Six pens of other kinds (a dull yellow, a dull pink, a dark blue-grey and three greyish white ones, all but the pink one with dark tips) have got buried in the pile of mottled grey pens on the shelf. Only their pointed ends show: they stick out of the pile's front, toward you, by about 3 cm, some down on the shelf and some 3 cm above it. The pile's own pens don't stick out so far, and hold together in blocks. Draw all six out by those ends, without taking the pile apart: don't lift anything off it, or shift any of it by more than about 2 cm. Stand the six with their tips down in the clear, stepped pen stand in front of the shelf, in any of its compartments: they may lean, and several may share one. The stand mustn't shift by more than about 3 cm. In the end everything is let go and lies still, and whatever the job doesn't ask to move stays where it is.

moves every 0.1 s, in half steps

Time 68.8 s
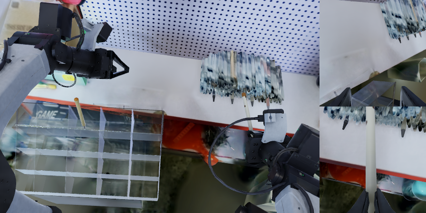C562 R568656316490566574599505510008 L481632350570565529571441462049

R422476544521478511493 L559488521481500483500
R426482545522480509493 L559490521481502483500
R430490547522482507493 L561490523483502481500
R432492549522484507493 L561490523485502481500
R434490553524484505493 L561492521483500481500
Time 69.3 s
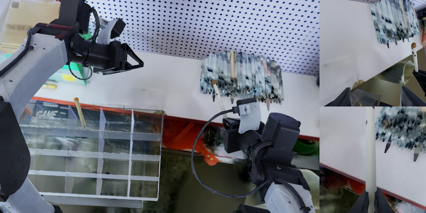C562 R551655324472558577595508529008 L491633354576561522565430470049

R434486555528484505493 L563492523483502483500
R437482557530486505493 L561490523485502483500
R435476559532484505493 L563494521485502483500
R435474561534484506493 L563500517485502481500
R435472561534484506493 L561502517485502481500
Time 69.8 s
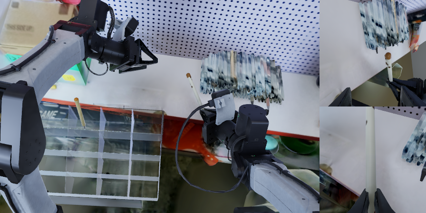C562 R536658333459550577590507543008 L501636358582556515558421478049

R439466559534484506493 L559506515489500486500
R445458557536486506493 L555504514496500490500
R454450554534488506493 L551500512
R462454548532490505493 L543500512
R468458538526492505493 L535506510
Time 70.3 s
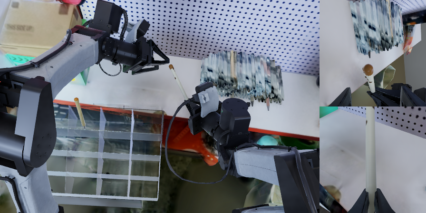C562 R526658340451540578586504551008 L508638359584552513554418481049

R473468529520492503493 L528508509
R483472521516494503493 L522504507
R491476514512496501493 L522506507
R494482508510498502493 L524508507
R494484506508498502493 L526512507
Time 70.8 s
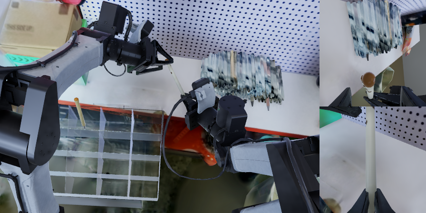C562 R523655343449534579584502554008 L511639360585551513553417481049

R496486504506498502493 L526512507
R496490504 L526512509
R498492502 L518508509
R498492502 L514506509
R498496502 L510504510
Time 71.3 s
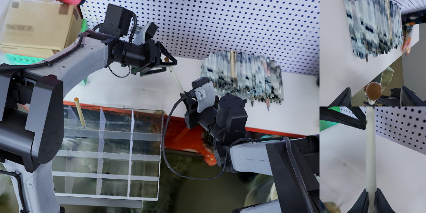C562 R523654344448532579584501554008 L514640360585551512552417481049

L510502508
L508504508
L508502508
L504498506
L502496504
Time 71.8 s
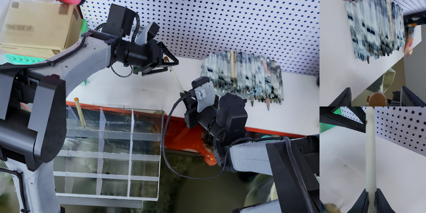C562 R522653344448532579584501555008 L515641360584552513554418481049

hold
hold
hold
hold
L500498500500502500460
L500498500500502500460
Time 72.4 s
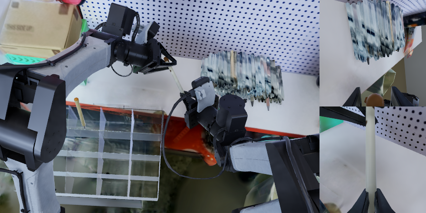C562 R523653344448532579584501555008 L515640361584552514554418481020

L500500498500502500469
R500504498 L500504494498502500490
R500504496 L500504494498502500493
R500504496 L500502494498502500493
R500504496 L500502494498502500493
R500504496498500498519 L500502494
R502502494498500498519 L500502494
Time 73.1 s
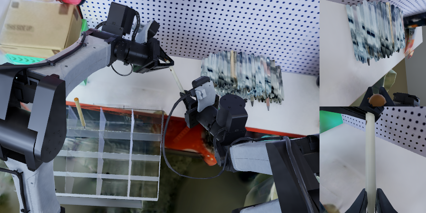C562 R523653344448531580584501554011 L515640361584552514554418480008

R515494475498500500515 L494494506
R526484457 L487486519
R534482452494508498500 L473460513510500508493
R534492460484518495500 L456442498521498517493
R527508473480520495500 L452442490523496519493
